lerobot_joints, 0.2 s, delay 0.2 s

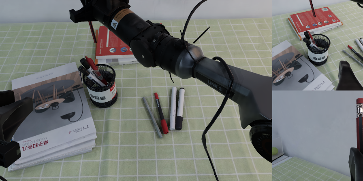R joints 42 129 -116 -3 -19 7, 509 168 303, 73 68 10, 68 -72 -12, 6. L joints -24 34 -46 -1 42 -2, 200 209 307, 83 -35 -42, -39 -92 0, 26. Camera 21 32 558, 62 3 -78, 2 -100 -3
{"right_j1.pos": 41.9, "right_j2.pos": 128.9, "right_j3.pos": -115.7, "right_j4.pos": -3.3, "right_j5.pos": -18.7, "right_j6.pos": 7.3, "right_grip.pos": 6, "left_j1.pos": -23.7, "left_j2.pos": 33.8, "left_j3.pos": -46.4, "left_j4.pos": -0.5, "left_j5.pos": 42.5, "left_j6.pos": -1.9, "left_grip.pos": 26}

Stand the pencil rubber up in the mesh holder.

{"right_j1.pos": 42.0, "right_j2.pos": 129.7, "right_j3.pos": -114.8, "right_j4.pos": -3.1, "right_j5.pos": -19.1, "right_j6.pos": 6.9, "right_grip.pos": 2, "left_j1.pos": -23.7, "left_j2.pos": 33.8, "left_j3.pos": -46.4, "left_j4.pos": -0.5, "left_j5.pos": 42.5, "left_j6.pos": -1.9, "left_grip.pos": 27}
